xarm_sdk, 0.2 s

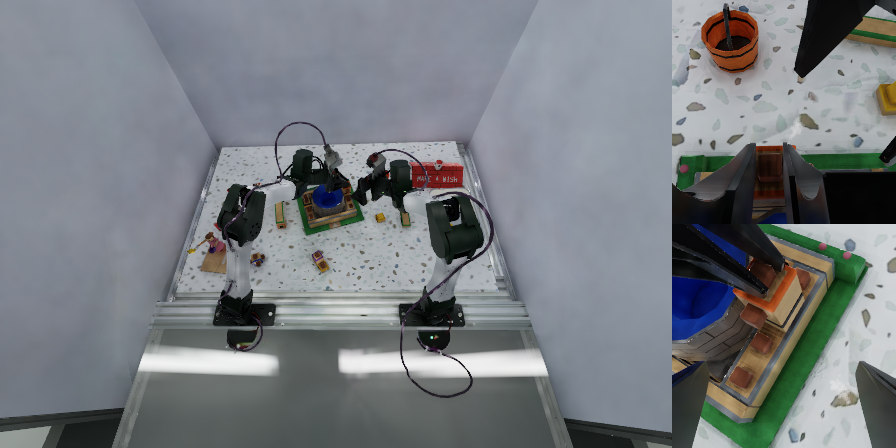R 431 -93 107, 57 73 -38, 72 -67 -19, 85. L 464 -36 116, 28 -93 -26, -96 -29 0, 13. Camera -208 -47 932, 51 5 -86, 1 -100 -5
right.set_servo_cartesian([431.0, -93.1, 107.3, -153.6, -64.9, 23.1])
right.set_gripper_position(840)
left.set_servo_cartesian([463.9, -35.7, 115.6, -179.3, -75.0, -74.0])
left.set_gripper_position(131)

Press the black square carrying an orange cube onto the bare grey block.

right.set_servo_cartesian([431.0, -93.1, 107.3, -153.8, -65.0, 23.1])
right.set_gripper_position(850)
left.set_servo_cartesian([460.4, -32.9, 97.5, -186.4, -72.3, -66.7])
left.set_gripper_position(0)
